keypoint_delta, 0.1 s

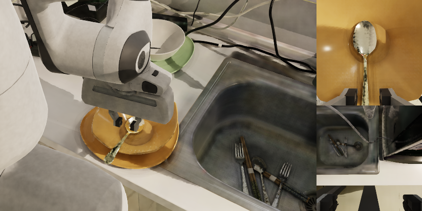R 451 379 259, 1 100 5, 86 1 -51, 78. L -65 636 524, -6 97 -24, 94 -2 -33, 26. Camera 733, 1 74 67, 100 -1 0

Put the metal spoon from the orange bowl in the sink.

L493496491500503503492501507
